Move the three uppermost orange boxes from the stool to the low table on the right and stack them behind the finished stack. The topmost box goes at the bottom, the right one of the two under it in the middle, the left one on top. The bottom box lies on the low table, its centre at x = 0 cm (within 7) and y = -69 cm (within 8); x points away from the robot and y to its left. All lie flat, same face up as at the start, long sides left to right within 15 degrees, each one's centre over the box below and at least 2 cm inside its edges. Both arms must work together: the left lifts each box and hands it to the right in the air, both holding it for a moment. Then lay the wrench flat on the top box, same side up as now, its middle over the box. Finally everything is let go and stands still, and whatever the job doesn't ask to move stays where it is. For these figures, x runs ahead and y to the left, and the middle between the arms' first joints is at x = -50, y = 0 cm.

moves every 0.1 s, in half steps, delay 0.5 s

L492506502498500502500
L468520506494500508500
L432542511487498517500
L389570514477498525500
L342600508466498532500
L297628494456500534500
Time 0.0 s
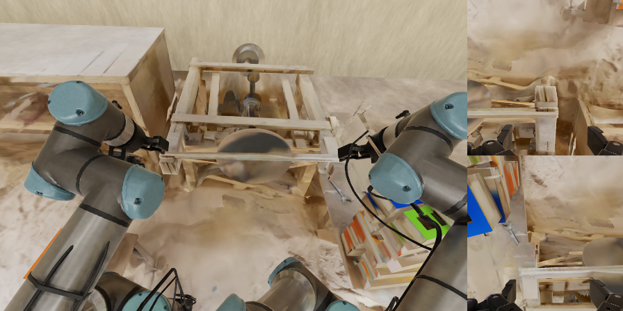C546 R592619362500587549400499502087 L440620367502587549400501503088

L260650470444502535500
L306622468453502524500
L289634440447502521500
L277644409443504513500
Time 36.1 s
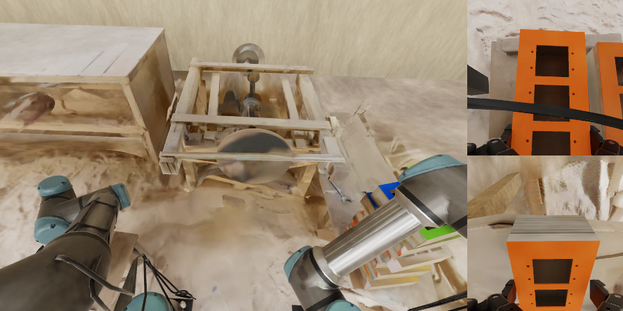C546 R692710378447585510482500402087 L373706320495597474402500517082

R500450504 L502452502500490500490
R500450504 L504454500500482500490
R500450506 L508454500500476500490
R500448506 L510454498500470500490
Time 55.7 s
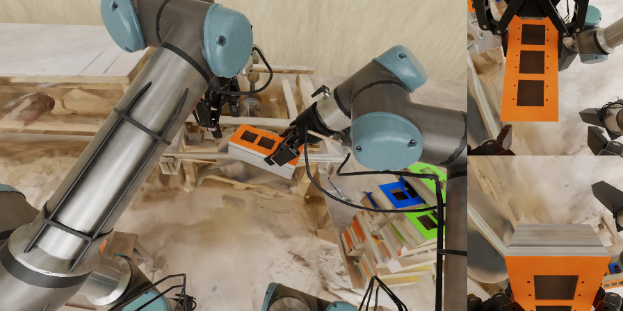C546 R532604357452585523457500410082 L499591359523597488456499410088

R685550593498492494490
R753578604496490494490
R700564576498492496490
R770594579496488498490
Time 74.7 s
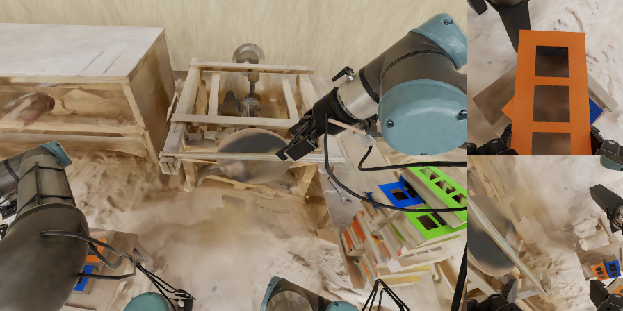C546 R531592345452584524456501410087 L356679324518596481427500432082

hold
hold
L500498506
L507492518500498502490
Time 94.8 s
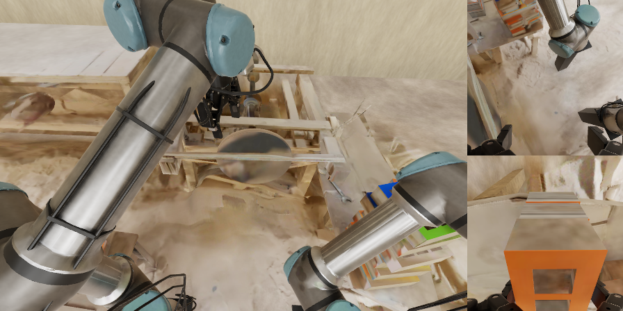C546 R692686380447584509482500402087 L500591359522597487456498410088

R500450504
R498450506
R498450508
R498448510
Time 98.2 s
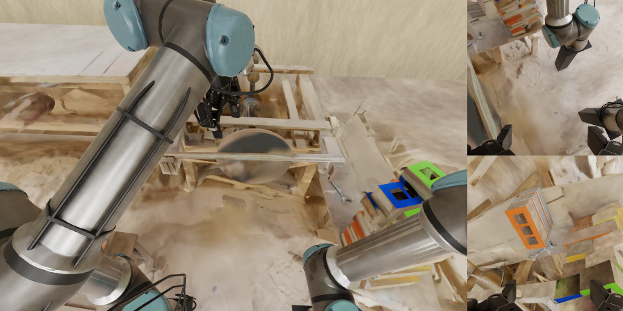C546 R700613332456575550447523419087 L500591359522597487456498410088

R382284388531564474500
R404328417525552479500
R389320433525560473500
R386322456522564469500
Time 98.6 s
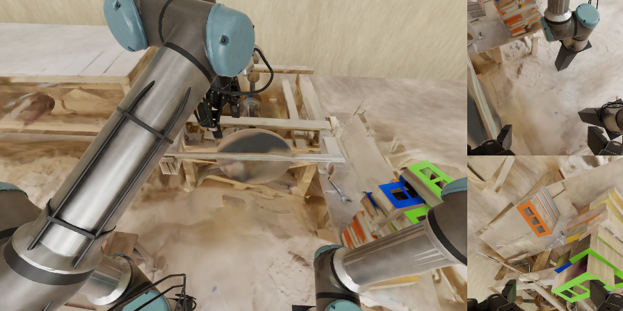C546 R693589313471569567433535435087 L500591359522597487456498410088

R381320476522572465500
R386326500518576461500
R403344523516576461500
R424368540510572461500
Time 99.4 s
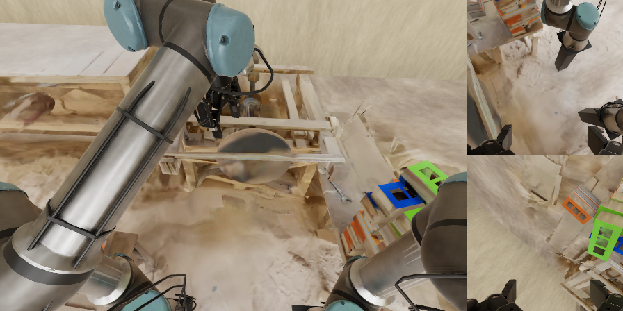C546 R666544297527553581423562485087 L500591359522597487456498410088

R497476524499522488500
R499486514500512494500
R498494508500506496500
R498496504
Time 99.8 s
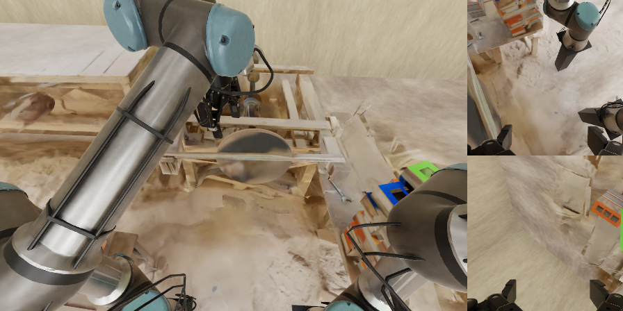C546 R660532303554545572431572507087 L500591359522597487456498410088

hold
hold
R502496502498502498500
R506486502490506495500
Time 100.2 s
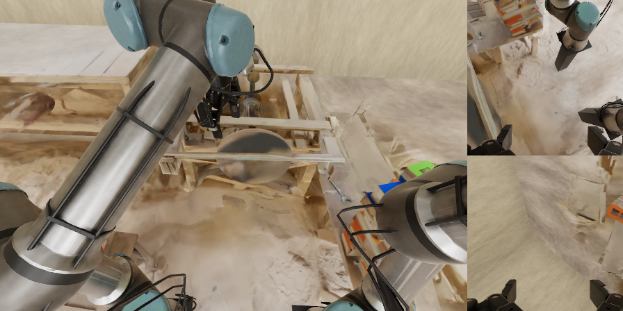C546 R660529305562542567435575513087 L500591359522597487456498410088

R514468501481514489500
R520444505471524479500
R523412515460532470500
R522380533450538458500
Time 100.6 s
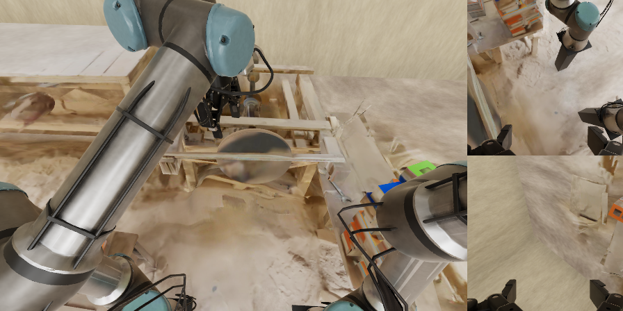C546 R659529306562542566436576513087 L500591359522597487456498410088

R513348563443540447500
R499324604439538437500
R480308655436530427500
R477350637451520442500
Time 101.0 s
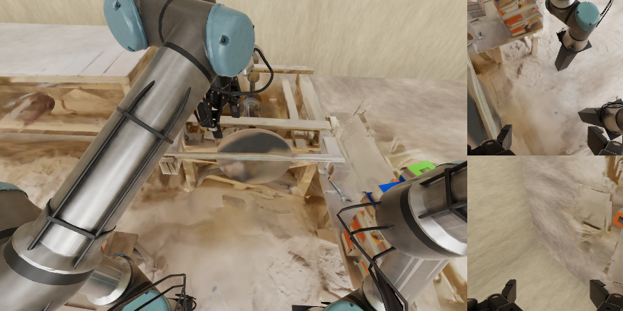C546 R661524306569543558441580510087 L500591359522597487456498410088

R459356686449512438500
R442374735447504437500
R450408697457500450500
R434428746451494448500
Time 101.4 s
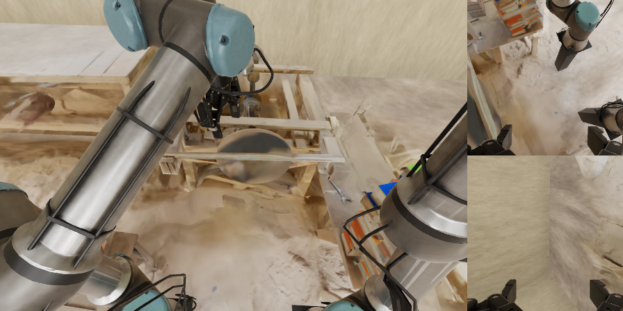C546 R663506314586537534461592498087 L500591359522597487456498410088

R422466782447486451500
R435484731458488462500
R429518762454482464500
R447524693467486476500
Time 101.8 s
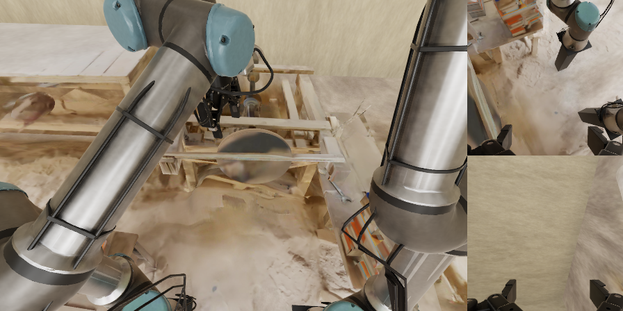C546 R658488337596519523486597478087 L500591359522597487456498410088

R443552715461482476500
R439580725459482478500
R439602727457480480500
R453586677465484486500
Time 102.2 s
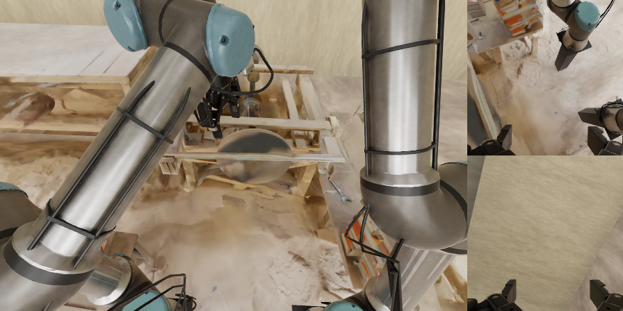C546 R650484366597505524505591459087 L500591359522597487456498410088

R461586648470486492500
R471568606478490495500
R481546567486494499500
R488530539492496498500
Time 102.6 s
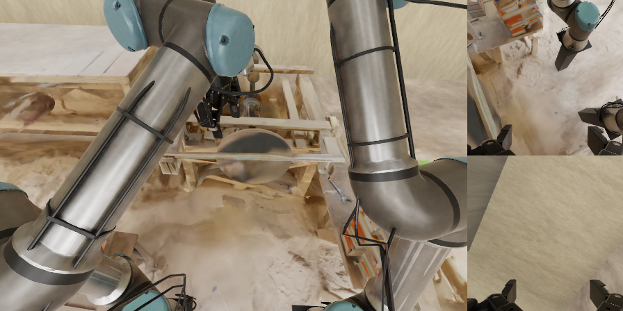C546 R643490393595500531517582446087 L500591359522597487456498410088

R491516520
R494506508
R494502504
R496500502
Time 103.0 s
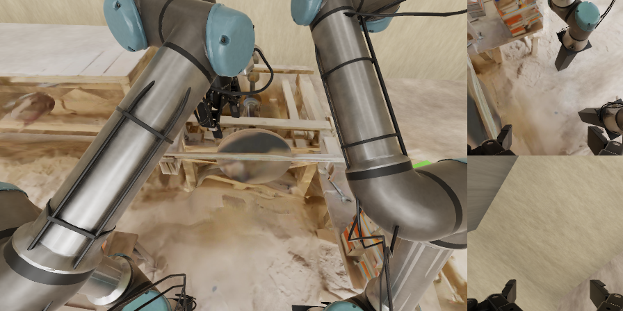C546 R639500410593500536524574437087 L500591359522597487456498410088

R496498500
R496498500
hold
hold
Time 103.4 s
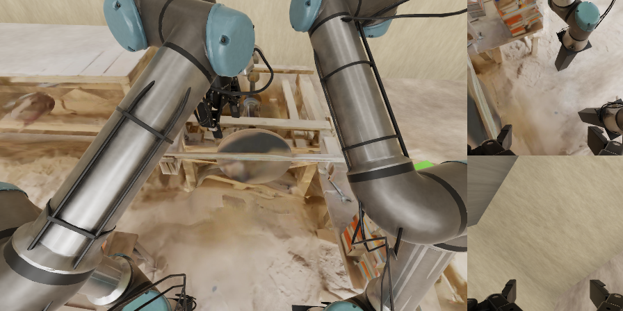C546 R639502412593501536524573436087 L500591359522597487456498410088

hold
R500504508496498500500
R504520532486496497500
R507546568470490492500
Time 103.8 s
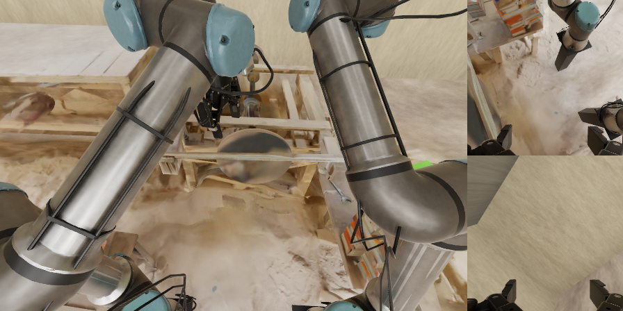C546 R638502412593501536525573436087 L500591359522597487456498410088

R513580607449484488500
R522628651427476484500
R529684685405468483500
R528658651419474486500
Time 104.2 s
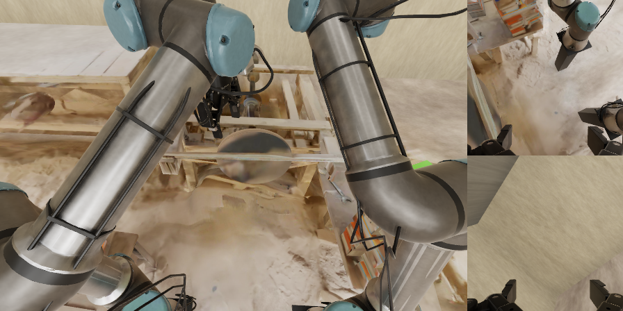C546 R638503413593501537525572436087 L500591359522597487456498410088

R538708660405468489500
R548764662391464491500
R542724626412470494500
R554786623396464501500
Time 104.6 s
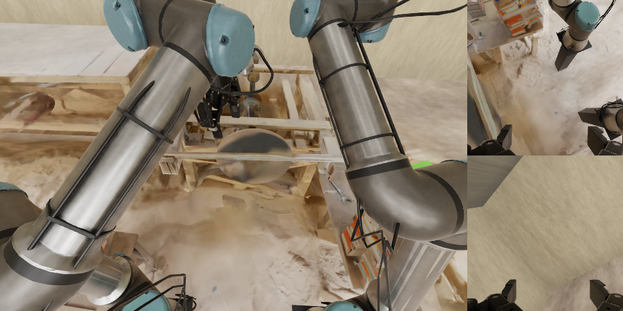C546 R639513427590505544534555424087 L500591359522597487456498410088

R542722582422474502500
R554790573404466509500
R544726548426476508500
R554802533407468517500
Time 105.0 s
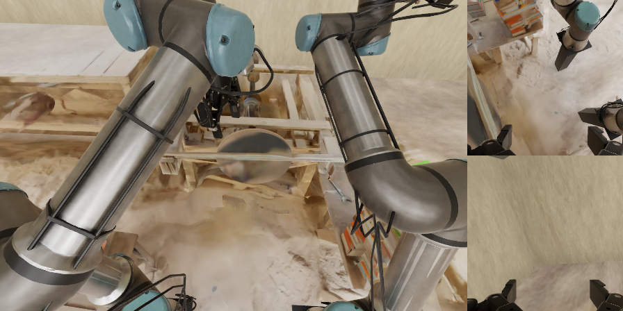C546 R643539447584520551547519414087 L500591359522597487456498410088

R543736518429476516500
R550808494409468527500
R539738486431476521500
R542802454414470534500
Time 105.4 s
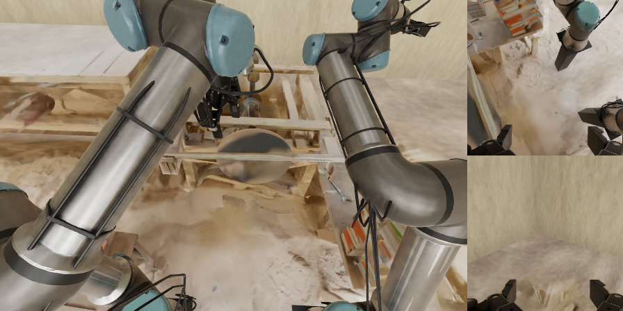C546 R648569458577540550558489420087 L500591359522597487456498410088

R532732454433476527500
R530786418418472540500
R522718429438480533500
R517762393426476546500
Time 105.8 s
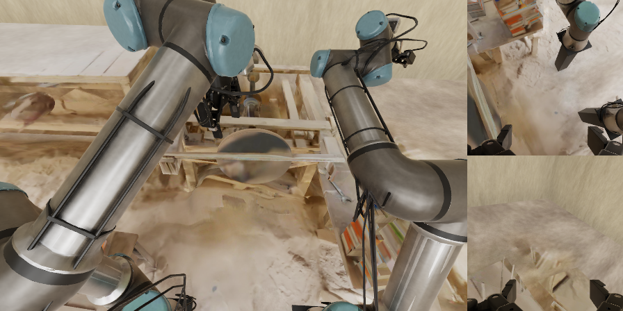C546 R654601461567561541569468435087 L500591359522597487456498410088

R512698411446482537500
R502730378436480549500
R493740350433480559500
R492694372444484551500
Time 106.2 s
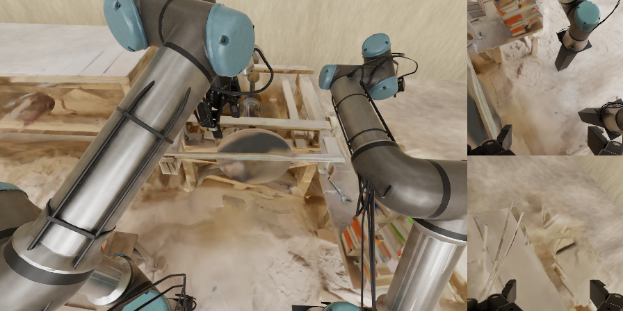C546 R657632454554580526580461455087 L500591359522597487456498410088

R481692355445486557500
R473672351449490559500
R469658353453492558500
R467632365459494554500
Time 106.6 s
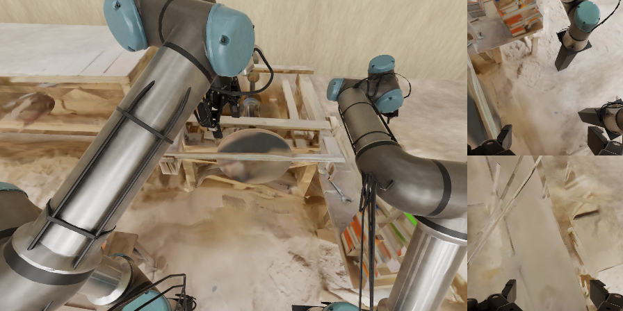C546 R658659442537593507590467472087 L500591359522597487456498410088

R473596395470498542500
R483562431481500529500
R490536458489500517500
R497520476494500508500
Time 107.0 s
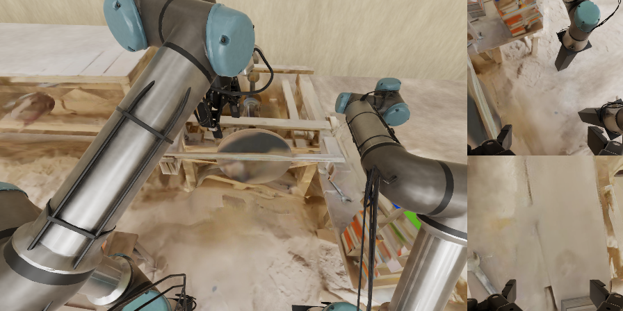C546 R655682425514598486597484483087 L500591359522597487456498410088

R499510486
R502506492
R502504494
R502502496
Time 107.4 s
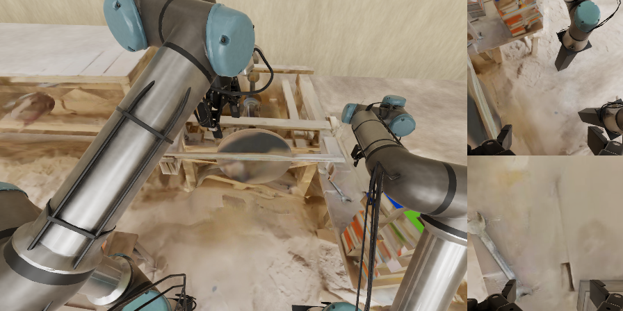C546 R652693414498597475599498486087 L500591359522597487456498410088

hold
hold
hold
hold
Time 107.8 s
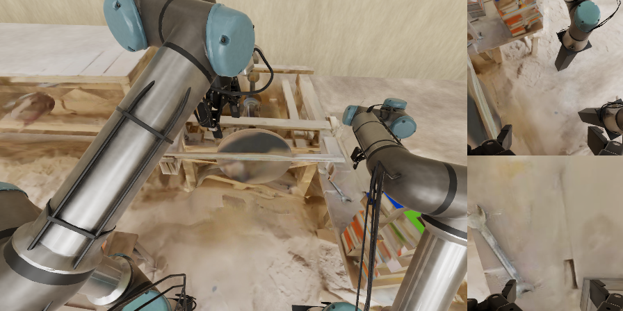C546 R652694413497596474599500486087 L500591359522597487456498410088

hold
R494506494496500502482
R487514489494500502482
R479522483492500502482
R475526479490500504490
R471530477490500504494
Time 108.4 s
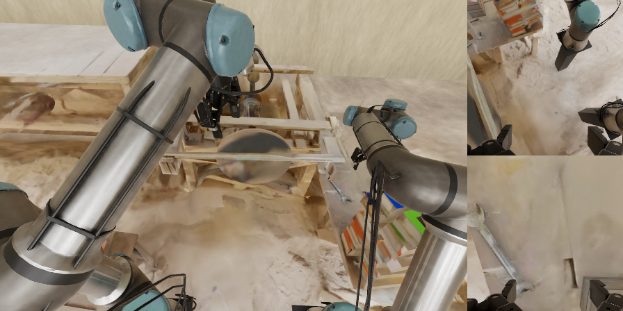C546 R652694412496596473599500486087 L500591359522597487456498410088

R471530477488500505500
R471530477488500505500
R469530478488500503500
R469530478488500503500
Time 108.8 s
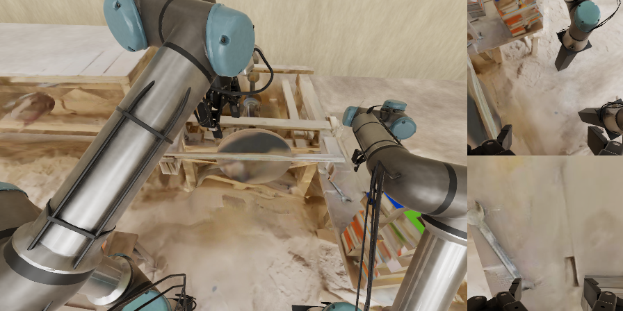C546 R651696410495596471599500485069 L500591359522597487456498410088

R469530476488500503500
R469532476488500503500
R469532476488500505500
R469532476488500505500
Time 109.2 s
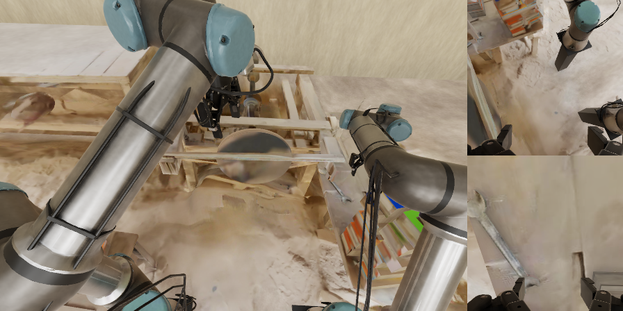C546 R648699408494594467599501485070 L500591359522597487456498410088

R471532475488502505500
R471530477488502505500
R471530477490500502500
R469530482490500502500
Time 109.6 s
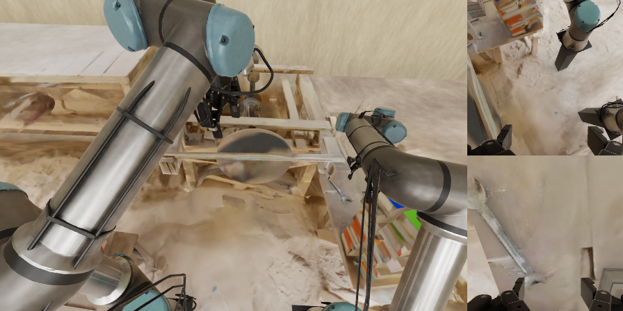C546 R644703405493592462599502485070 L500591359522597487456498410088

R469530484492500502500
R475524489494500502500
R478524493
R478522495
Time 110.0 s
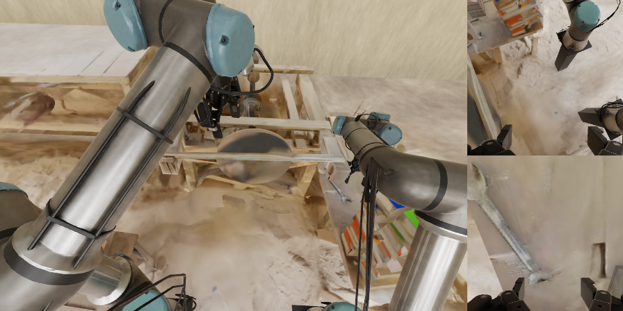C546 R641707402491590458599503484070 L500591359522597487456498410088

R482518497
R482520499
R482518501
R482518503
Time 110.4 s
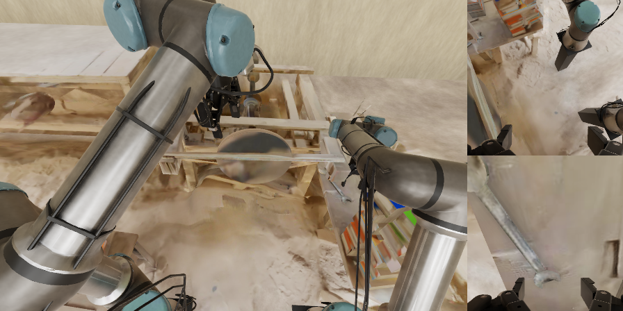C546 R638710400490589455599503484070 L500591359522597487456498410088

R482518505
R484518505
R484518505
R488514503
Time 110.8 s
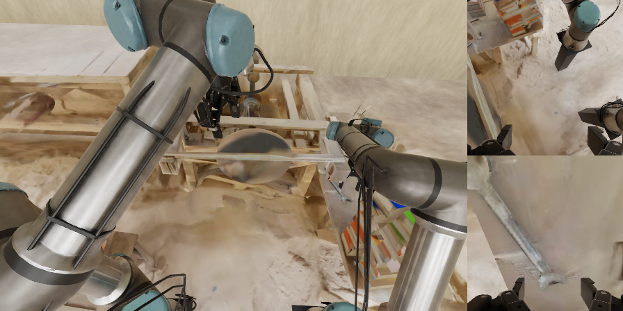C546 R636712399490589455599503484070 L500591359522597487456498410088

R490514502
R490512502
R492512502
R492512502
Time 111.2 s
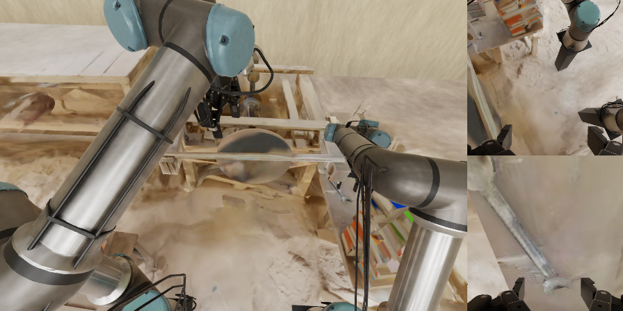C546 R634714400490588455599503484070 L500591359522597487456498410088

R494512502
R494510502
R496510504
R496510504
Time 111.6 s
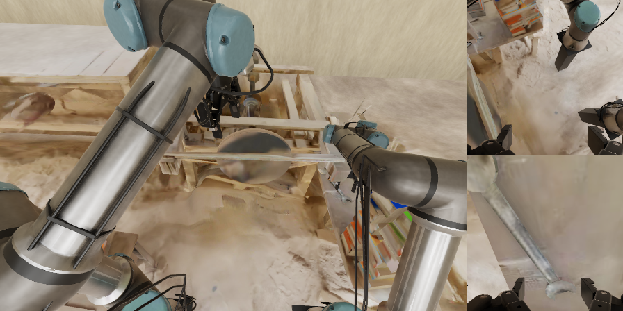C546 R633716400490588455599503484070 L500591359522597487456498410088

R496510504
R496510502
R496508502
R496508502
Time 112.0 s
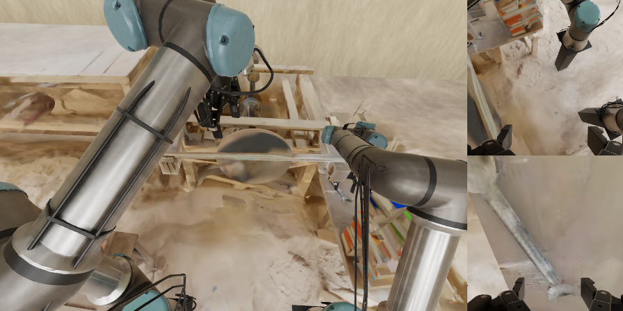C546 R632717400490588455599503484070 L500591359522597487456498410088

R496508502
R496508502
R496508502
R496508502
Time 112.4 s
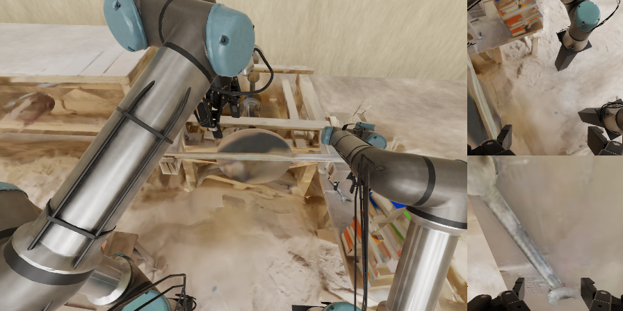C546 R632718400490588455599503484070 L500591359522597487456498410088

R496508502
R496508502
R498506502
R498504502
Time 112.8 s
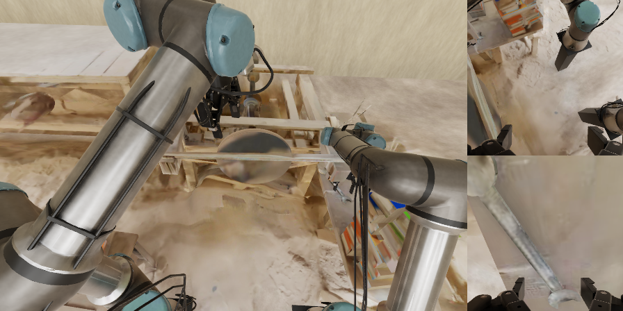C546 R632719400490588455599503484070 L500591359522597487456498410088

R498502502498500500460
R498502502498500500460
R498502502498500500460
hold
